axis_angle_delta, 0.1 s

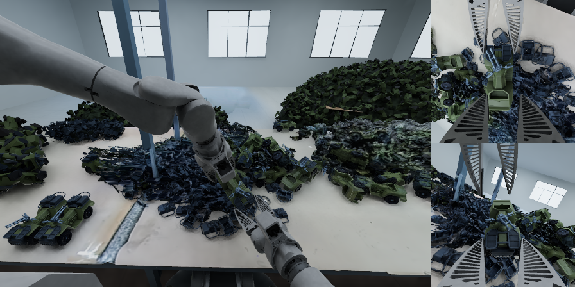R 201 -83 138, 94 28 -19, 34 -87 37, 72. L 254 -1 231, 50 -22 -84, -32 86 -41, 62. Base. Camera -241 26 605, 89 0 -46, 0 -100 0

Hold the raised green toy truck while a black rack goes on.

right position: 0.1 0.7 0.0; rotation: -0.53 -0.08 0.84 0.6; gripper: 3.1
left position: -0.6 -0.3 -0.1; rotation: 0.21 0.89 0.41 1.0; gripper: 6.4
base: 0.0 0.0 0.0
